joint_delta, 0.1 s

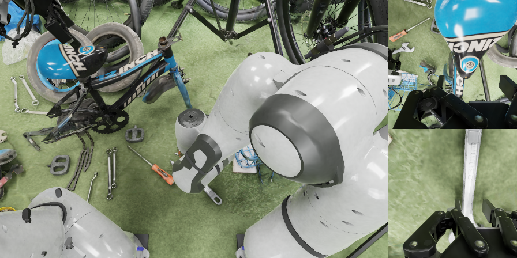R joints 20 5 19 -163 -5 167 0, 273 3 31, -1 0 -100, -69 73 1, 43. L joints -34 -22 45 -113 -3 105 76, 499 325 451, 18 -29 -94, 91 41 5, 89. Camera -108 -3 908, 54 0 -84, -1 -100 0

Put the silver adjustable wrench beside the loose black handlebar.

R503512491509482502523499
